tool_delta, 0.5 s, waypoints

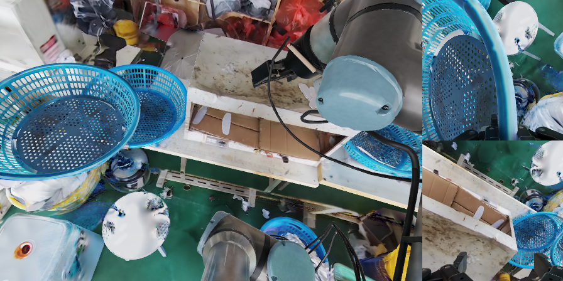R 186 329 398, -15 87 46, -94 2 -35, 88. L -654 683 365, 50 78 37, -62 62 -47, 17. Camera 1703, 11 83 55, 99 -13 0

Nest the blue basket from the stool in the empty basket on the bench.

L411367632507499501484
